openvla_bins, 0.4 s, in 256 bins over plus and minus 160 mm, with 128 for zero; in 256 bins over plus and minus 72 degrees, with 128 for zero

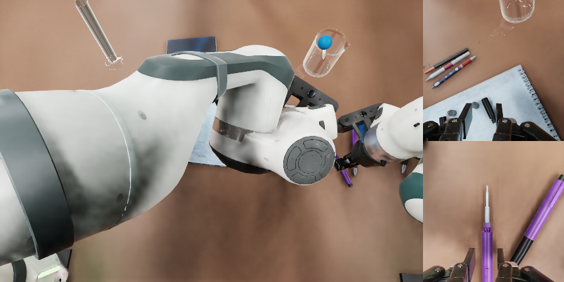R 363 66 741, -1 33 94, 94 -31 12, 29. L 159 -70 686, 9 -27 96, 86 51 6, 32. Camera 748, 0 -33 -94

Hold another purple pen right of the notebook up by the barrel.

133 116 106 127 134 145 111 138 140 104 119 128 155 92
